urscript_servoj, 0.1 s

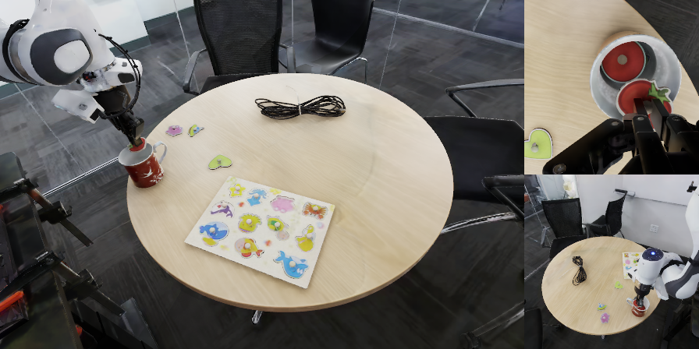R joints 23 39 1 -133 -7 173 13, 438 207 120, -1 0 -100, -28 96 0, 13. Camera 341 -493 589, 39 56 -73, 75 -65 -9
servoj([0.3975, 0.6802, 0.0173, -2.3250, -0.1226, 3.0111, 0.2321])
rq_move(218)

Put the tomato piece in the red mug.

servoj([0.4159, 0.6325, -0.0050, -2.4113, -0.1246, 3.0558, 0.2463])
rq_move(255)
